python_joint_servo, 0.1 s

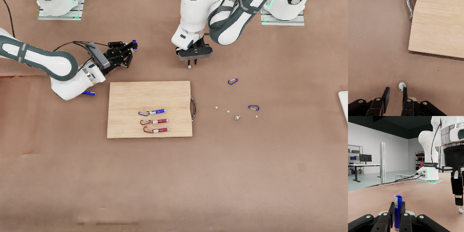R joints -47 78 58 -130 14 127 -132, 256 -146 88, -64 77 0, 77 64 0, 13. L joints -21 23 -33 -132 36 149 -93, 301 95 41, 12 2 -99, 13 -99 -1, 25. Camera 872 23 1030, -32 0 -95, -1 100 0
right.servo_j([-0.820, 1.357, 1.013, -2.275, 0.251, 2.214, -2.296])
right.gripper.move(0.013)
left.servo_j([-0.367, 0.409, -0.582, -2.300, 0.634, 2.609, -1.615])
left.gripper.move(0.025)

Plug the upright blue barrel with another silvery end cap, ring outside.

right.gripper.move(0.000)
left.servo_j([-0.369, 0.458, -0.577, -2.259, 0.632, 2.609, -1.611])
